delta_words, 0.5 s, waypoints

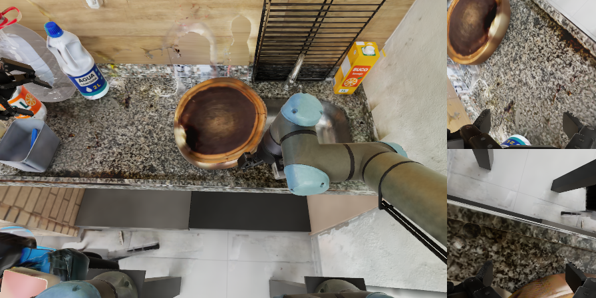R 98 683 289, -20 98 1, -96 -19 -22, 87. L -491 485 402, 40 86 31, -61 50 -62, 87. Camera 745, -1 89 46, 100 1 0

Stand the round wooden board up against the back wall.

R right 0 tipaway 0 L left 18 up 12 near 48 tipaway 4 ccw 3 tipright 2 open 1
